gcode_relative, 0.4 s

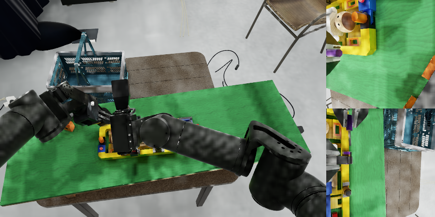R 554 68 242, 58 -10 -81, -7 -99 7, 16. L 599 145 215, 9 -52 -85, 99 -2 12, 12. Camera 143 37 937, 54 -9 -84, -17 -99 0

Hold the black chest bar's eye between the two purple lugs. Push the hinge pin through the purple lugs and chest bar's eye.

T1 G91 G1 X-0.2 Y-0.1 Z0.2 A-0.1 B0.0 C0.0 S0.0
T2 G91 G1 X0.6 Y-2.9 Z-16.3 A0.4 B-0.1 C-1.3 S0.0
